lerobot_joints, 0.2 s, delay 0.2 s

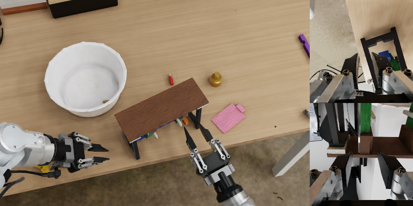R joints -33 39 -47 113 -147 -23 -51, 522 -104 124, 95 24 19, -25 97 -1, 37. L joints -61 -54 127 -85 103 16 -46, 519 124 88, 3 -66 -75, 99 -6 10, 22. Camera 181 80 1010, 44 -11 -89, -24 -97 0
{"right_j1.pos": -33.1, "right_j2.pos": 39.0, "right_j3.pos": -47.0, "right_j4.pos": 112.8, "right_j5.pos": -146.8, "right_j6.pos": -23.4, "right_j7.pos": -51.2, "right_grip.pos": 36, "left_j1.pos": -61.1, "left_j2.pos": -53.7, "left_j3.pos": 126.6, "left_j4.pos": -85.1, "left_j5.pos": 102.8, "left_j6.pos": 16.1, "left_j7.pos": -45.5, "left_grip.pos": 22}

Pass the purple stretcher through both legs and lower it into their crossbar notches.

{"right_j1.pos": -33.5, "right_j2.pos": 38.5, "right_j3.pos": -47.1, "right_j4.pos": 113.4, "right_j5.pos": -146.8, "right_j6.pos": -23.5, "right_j7.pos": -51.3, "right_grip.pos": 36, "left_j1.pos": -61.1, "left_j2.pos": -53.7, "left_j3.pos": 126.6, "left_j4.pos": -85.1, "left_j5.pos": 102.8, "left_j6.pos": 16.1, "left_j7.pos": -45.5, "left_grip.pos": 22}
